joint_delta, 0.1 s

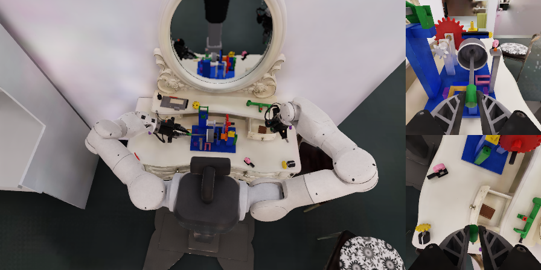R joints 77 -36 -83 -112 34 5 56, 388 -306 232, 19 10 -98, 94 28 21, 12. L joints -12 -41 60 -81 -81 -36 -50, 408 128 97, 0 -90 -43, -100 1 -1, 15. Camera -199 12 1242, 47 2 -88, 6 -100 1

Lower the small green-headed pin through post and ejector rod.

R500500500500500500500488 L499496498495501502507485
